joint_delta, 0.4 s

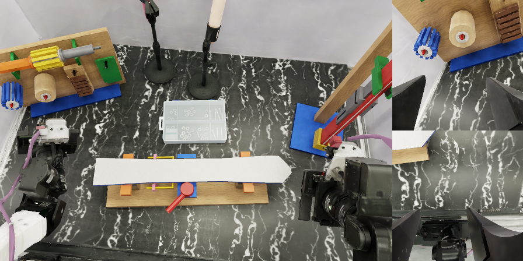R joints 1 60 75 -75 0 1, 204 -298 246, 49 1 -87, 1 -100 0, 60. L joints -2 72 17 53 -25 26, 348 376 171, 92 38 -3, 33 -83 -44, 77. Camera 57 -41 893, 41 3 -91, 10 -100 1

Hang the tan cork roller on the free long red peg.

R500500500500500500501 L475465458479470490501
